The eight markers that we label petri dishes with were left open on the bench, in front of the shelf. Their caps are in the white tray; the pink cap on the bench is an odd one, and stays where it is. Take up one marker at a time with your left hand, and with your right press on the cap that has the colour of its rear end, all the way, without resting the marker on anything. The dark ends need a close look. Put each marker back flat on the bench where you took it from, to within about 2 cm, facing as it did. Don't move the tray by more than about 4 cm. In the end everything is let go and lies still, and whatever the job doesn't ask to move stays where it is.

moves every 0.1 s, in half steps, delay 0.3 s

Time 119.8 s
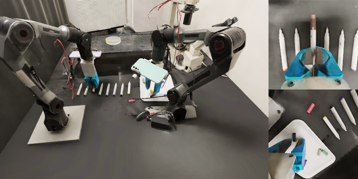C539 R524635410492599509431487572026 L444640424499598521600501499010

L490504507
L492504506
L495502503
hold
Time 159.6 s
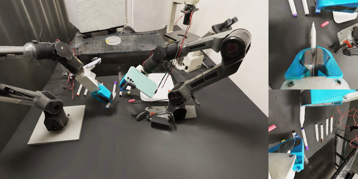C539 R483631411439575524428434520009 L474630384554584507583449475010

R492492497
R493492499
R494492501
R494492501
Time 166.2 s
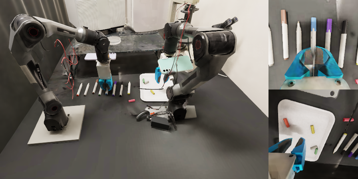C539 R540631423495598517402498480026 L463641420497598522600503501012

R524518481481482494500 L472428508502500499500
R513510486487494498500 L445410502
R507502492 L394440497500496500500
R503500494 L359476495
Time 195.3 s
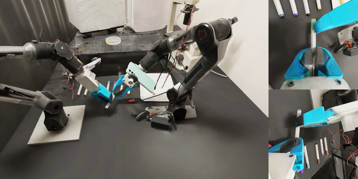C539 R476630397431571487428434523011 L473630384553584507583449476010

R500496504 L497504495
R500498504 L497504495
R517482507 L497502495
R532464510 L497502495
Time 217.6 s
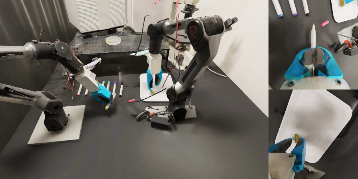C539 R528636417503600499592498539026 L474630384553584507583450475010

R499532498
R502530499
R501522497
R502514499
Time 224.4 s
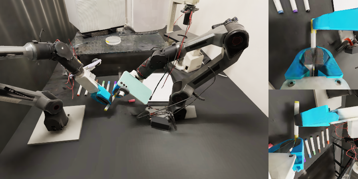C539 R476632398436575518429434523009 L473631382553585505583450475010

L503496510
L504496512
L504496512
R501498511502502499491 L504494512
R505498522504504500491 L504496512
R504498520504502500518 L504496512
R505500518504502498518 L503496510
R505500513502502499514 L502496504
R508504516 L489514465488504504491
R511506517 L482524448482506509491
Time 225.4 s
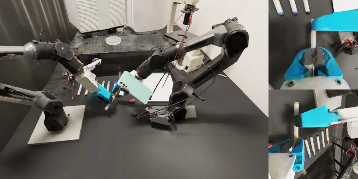C539 R476632398436575518429433523019 L474630385554584509582450474010

R511506517503504496500 L484524452484506508491
R510506515 L483520459486504507491
R523488506 L487516471491504505491
R538470498 L491512482495502503491
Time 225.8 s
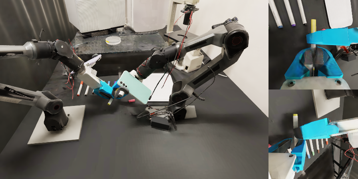C539 R475631398435574517429433523026 L476628388556582512582448474010

R577466509501498488500 L507506512499498507491
R608470525500494479500 L520500537501494511491
R635490538499480460500 L541494582505486527491
R644504537496470446500 L554494621511478542491
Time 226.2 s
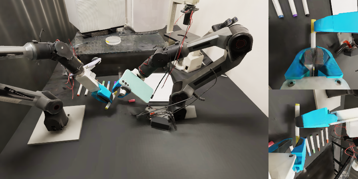C539 R479629400436575519429434523026 L474630384554584507583450475010

R647510543499464437500 L566494648516470557491
R651518547499466433500 L570498660518464565491
R649522551508470437500 L564502647519466558491
R646522554513474443500 L554506634516472548491
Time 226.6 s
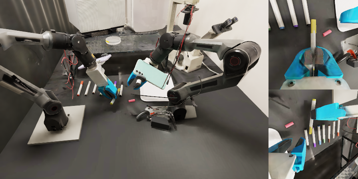C539 R500626409452586517416450518026 L479631395537593510592466481010

R626518547510478454500 L537522600510482531491
R608514543505482461500 L527532576506492520491
R582510532497488472500 L512540544503496510491
R566508522491490478500 L504542525
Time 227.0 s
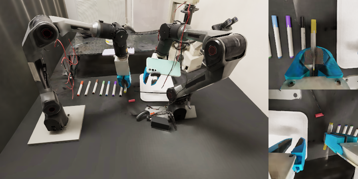C539 R522629418480597516402479502026 L491633418504598521600496496010

R541504510491494487500 L500532518
R522502500494498492500 L501524515
R510502493495500496500 L503516514
R507500492 L500512513
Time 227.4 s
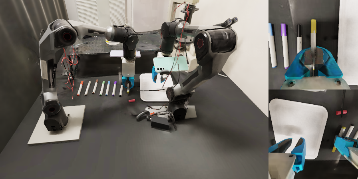C539 R534631425493599515400493495026 L493639423497598521600504498010

R505500493 L500508513503502501519
R505500493 L500504513503502501519
R503500494 L500504513503502501514
R503500496 L500502513
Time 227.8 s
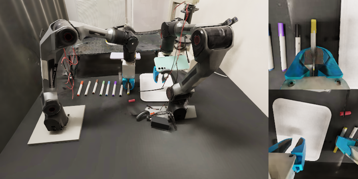C539 R536631425495599513400495494026 L493642423497598521600503499012

L500502513
L501500511
L502500508
L502482504
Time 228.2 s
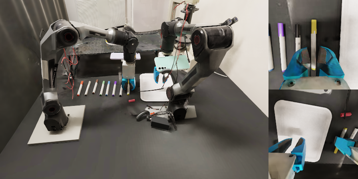C539 R537631424496599512400496495026 L493642423497598522600504499028

L501462502
L494436497503502494500
L483418489506502490500
L474420480505502488500
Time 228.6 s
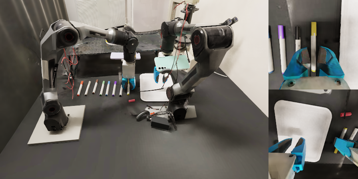C539 R537631424496599512400496495026 L494642425497597523600503498028

L465436471503502492500
L463462472
L468476474
L480488479
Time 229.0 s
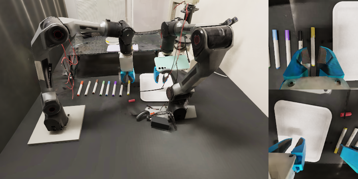C539 R537631424496599512400496495026 L493630425504596527600497497028

L486494482
L492498484
L493498486
L493498486
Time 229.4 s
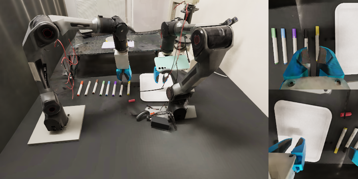C539 R537631424496599512400496495026 L489626423504596528600497496028

L493498486
L496498488
L496500493
L498500496
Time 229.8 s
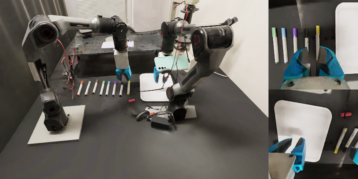C539 R537631424496599512400496495026 L488625422504596527600497496028

hold
hold
hold
hold
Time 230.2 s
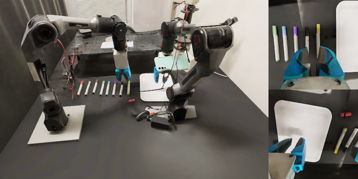C539 R537631424496599512400496495026 L488625421504596526600497496028

hold
hold
hold
hold
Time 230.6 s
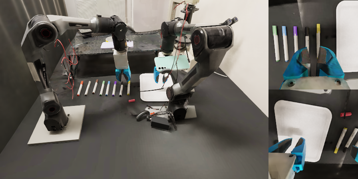C539 R537631424496599512400496495026 L488625421504596526600497496028

hold
hold
hold
hold
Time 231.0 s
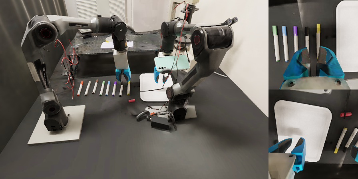C539 R537631424496599512400496495026 L488625421504596526600497496028

hold
hold
hold
hold
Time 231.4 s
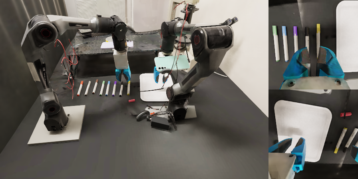C539 R537631424496599512400496495026 L488625421504596526600497496028

done
